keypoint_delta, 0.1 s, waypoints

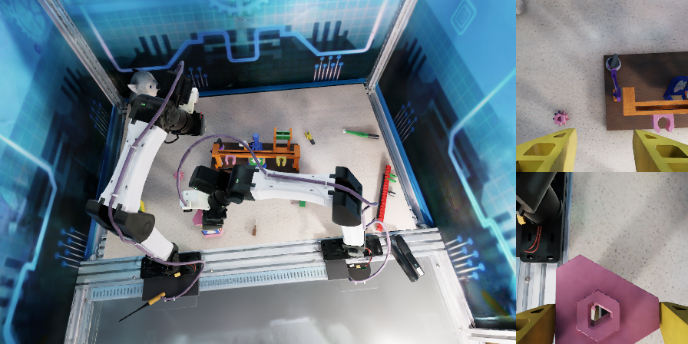R -177 805 284, -52 85 -6, -14 -1 99, 63. L -211 671 509, 4 87 49, 100 0 -8, 34. Camera 982, -2 89 47, 100 2 0

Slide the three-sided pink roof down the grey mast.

R497496502494500544507500464 L500500499503500501494499502
